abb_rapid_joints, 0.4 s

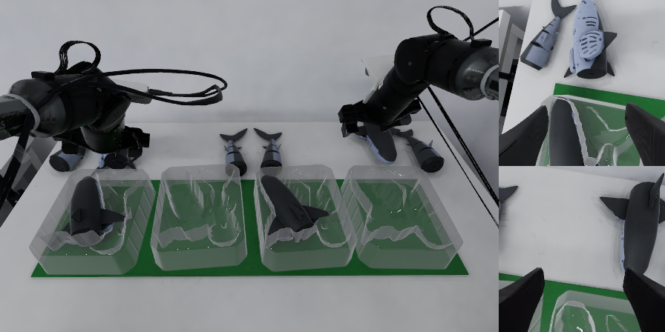R joints 11 117 -99 -3 49 3, 506 -211 127, 46 2 -89, 13 -99 4, 73. L joints -14 105 -78 34 48 -42, 445 287 123, 47 34 -81, 21 -94 -28, 72. Camera 7 26 507, 72 -1 -70, -1 -100 0
T_ROB_R: MoveAbsJ [11.2,117.3,-99.4,-3.4,49.0,3.3], vmax, fine, tool0;
T_ROB_R: g_MoveTo 73.5;
T_ROB_L: MoveAbsJ [-13.7,105.2,-77.7,34.5,47.7,-41.9], vmax, fine, tool0;
T_ROB_L: g_MoveTo 72.5;

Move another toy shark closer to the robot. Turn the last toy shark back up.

T_ROB_R: MoveAbsJ [0.7,137.3,-131.6,1.0,62.4,0.0], vmax, fine, tool0;
T_ROB_R: g_MoveTo 74.3;
T_ROB_L: MoveAbsJ [-19.1,119.1,-91.9,49.2,58.5,-44.5], vmax, fine, tool0;
T_ROB_L: g_MoveTo 73.8;
